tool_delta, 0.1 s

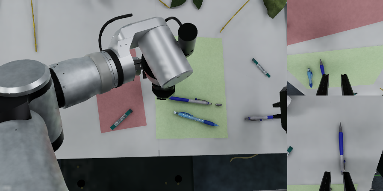R 524 788 83, -4 100 0, 1 0 -100, 21. L 209 789 160, 27 96 -3, 11 0 99, 21. Camera 860, 18 97 14, 98 -19 0

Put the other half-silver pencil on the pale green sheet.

R514503503500501499501 L500500500500500500501
